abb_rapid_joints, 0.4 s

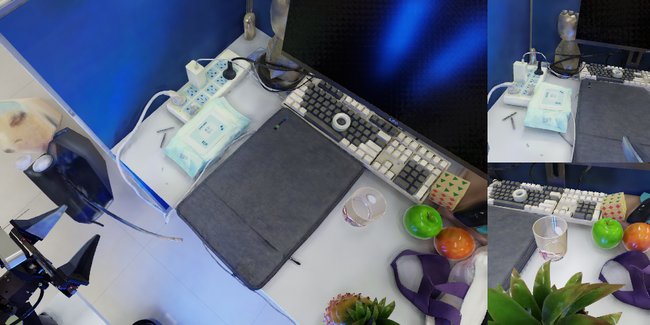R joints 16 76 46 11 0 0, 418 -188 219, 90 24 -36, 26 -97 1, 25. L joints -9 3 16 -13 -10 -8, 230 301 238, 100 3 -4, 3 -99 16, 88. Camera 320 15 773, 30 23 -92, 61 -79 1
T_ROB_R: MoveAbsJ [16.0,75.7,46.3,10.5,0.1,-0.1], vmax, fine, tool0;
T_ROB_R: g_MoveTo 25.3;
T_ROB_L: MoveAbsJ [-9.3,2.6,15.7,-13.0,-10.4,-8.2], vmax, fine, tool0;
T_ROB_L: g_MoveTo 87.8;

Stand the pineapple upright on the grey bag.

T_ROB_R: MoveAbsJ [21.2,86.7,55.3,12.5,2.6,0.6], vmax, fine, tool0;
T_ROB_R: g_MoveTo 0.0;
